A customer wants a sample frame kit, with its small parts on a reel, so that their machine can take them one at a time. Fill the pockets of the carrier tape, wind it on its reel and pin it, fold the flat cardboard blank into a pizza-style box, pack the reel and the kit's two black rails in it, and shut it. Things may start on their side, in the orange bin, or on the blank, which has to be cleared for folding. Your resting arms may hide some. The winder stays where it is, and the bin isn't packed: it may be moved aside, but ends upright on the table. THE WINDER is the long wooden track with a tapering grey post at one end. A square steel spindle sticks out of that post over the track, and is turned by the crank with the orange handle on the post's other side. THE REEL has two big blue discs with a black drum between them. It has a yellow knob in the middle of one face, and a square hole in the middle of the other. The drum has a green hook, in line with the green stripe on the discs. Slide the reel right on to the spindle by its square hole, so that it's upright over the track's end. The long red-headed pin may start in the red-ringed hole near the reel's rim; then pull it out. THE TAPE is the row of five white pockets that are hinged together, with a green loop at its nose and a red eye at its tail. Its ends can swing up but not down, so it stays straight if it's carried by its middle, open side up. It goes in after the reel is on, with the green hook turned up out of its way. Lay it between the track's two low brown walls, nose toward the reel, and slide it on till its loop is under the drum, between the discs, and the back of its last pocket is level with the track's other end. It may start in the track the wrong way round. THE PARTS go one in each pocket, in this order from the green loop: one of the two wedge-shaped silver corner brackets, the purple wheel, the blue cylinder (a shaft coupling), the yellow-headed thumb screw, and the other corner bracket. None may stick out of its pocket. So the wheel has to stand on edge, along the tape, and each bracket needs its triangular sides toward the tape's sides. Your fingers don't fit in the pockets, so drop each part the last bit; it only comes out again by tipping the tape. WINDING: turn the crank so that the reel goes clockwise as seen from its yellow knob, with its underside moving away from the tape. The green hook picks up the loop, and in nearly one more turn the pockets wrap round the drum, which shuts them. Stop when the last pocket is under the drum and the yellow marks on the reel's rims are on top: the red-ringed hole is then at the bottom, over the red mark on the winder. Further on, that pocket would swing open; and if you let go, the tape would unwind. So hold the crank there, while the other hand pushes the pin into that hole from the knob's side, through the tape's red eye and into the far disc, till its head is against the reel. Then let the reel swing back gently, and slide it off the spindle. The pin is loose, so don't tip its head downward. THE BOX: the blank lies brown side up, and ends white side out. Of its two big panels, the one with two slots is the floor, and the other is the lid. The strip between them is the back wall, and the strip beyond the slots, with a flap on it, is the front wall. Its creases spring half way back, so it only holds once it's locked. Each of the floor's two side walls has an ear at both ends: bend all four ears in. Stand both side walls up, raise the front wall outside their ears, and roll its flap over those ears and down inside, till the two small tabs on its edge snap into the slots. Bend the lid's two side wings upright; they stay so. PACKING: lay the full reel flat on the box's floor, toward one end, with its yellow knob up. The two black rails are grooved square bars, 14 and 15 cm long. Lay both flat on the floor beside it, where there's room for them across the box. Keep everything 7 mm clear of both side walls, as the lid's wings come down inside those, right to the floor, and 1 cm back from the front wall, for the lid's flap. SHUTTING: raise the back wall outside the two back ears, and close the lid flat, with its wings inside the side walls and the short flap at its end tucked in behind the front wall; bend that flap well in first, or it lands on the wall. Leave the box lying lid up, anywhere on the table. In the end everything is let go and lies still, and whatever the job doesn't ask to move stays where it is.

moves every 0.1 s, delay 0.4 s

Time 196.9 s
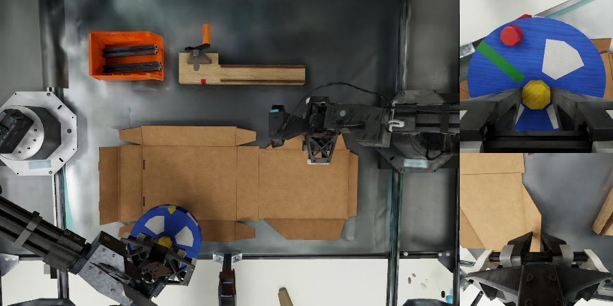C592 R553710252501599488501512599018 L466683195499600500593501463030

R498497493511498500486
R498498492511498500487
R498499492511498500488
R498499494508498500489
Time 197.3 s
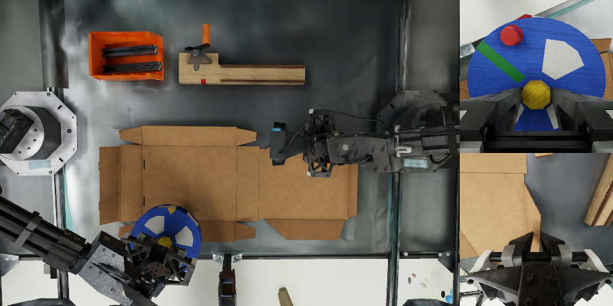C592 R553708250501600508501492600014 L466683195499600500593501463030

R498500499505498500491
R498501503503499500494
R497499506
R497498505
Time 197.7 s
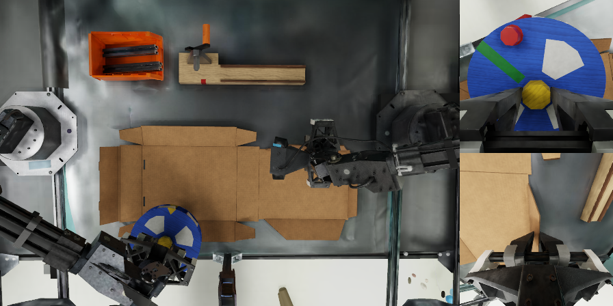C592 R553707246500598521500479598007 L466683195499600500593501463030

R498499504
R498499503
R498499503
R498498502
